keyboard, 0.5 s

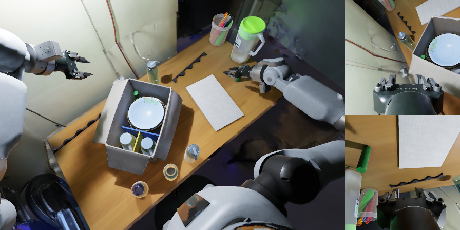R 297 793 593, -41 71 57, -85 -8 -52, 42. L -324 571 440, 25 83 50, 26 44 -86, 47. Camera 963, 0 92 39, 100 0 0

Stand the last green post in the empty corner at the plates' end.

R> d51 f17 w10 k1 q4 l3
